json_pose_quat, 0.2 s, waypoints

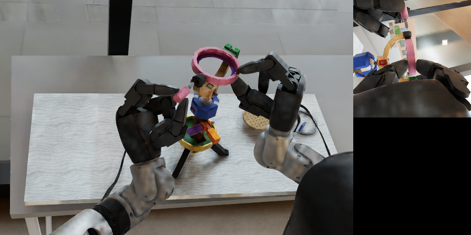R 341 -2 287, 35 92 17, 10 -21 97, 11, tips -18 90 121, -16 109 113, -53 60 56. L 282 93 296, 13 -66 74, 63 63 45, 11, tips 1 73 125, 0 91 128, 42 40 58. Camera -135 202 780, 61 -16 -78, -8 -99 14
{"right": {"position": [0.341, -0.002, 0.287], "rotation": [0.073, 0.170, 0.623, 0.760], "gripper": 0.011, "thumb": [-0.018, 0.090, 0.121], "index": [-0.016, 0.109, 0.113], "middle": [-0.053, 0.060, 0.056]}, "left": {"position": [0.282, 0.093, 0.296], "rotation": [0.886, 0.312, 0.175, -0.293], "gripper": 0.011, "thumb": [0.001, 0.073, 0.125], "index": [0.000, 0.091, 0.128], "middle": [0.042, 0.040, 0.058]}}

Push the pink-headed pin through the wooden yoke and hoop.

{"right": {"position": [0.341, -0.001, 0.287], "rotation": [0.073, 0.171, 0.624, 0.759], "gripper": 0.000}, "left": {"rotation": [0.885, 0.312, 0.178, -0.295], "gripper": 0.000}}
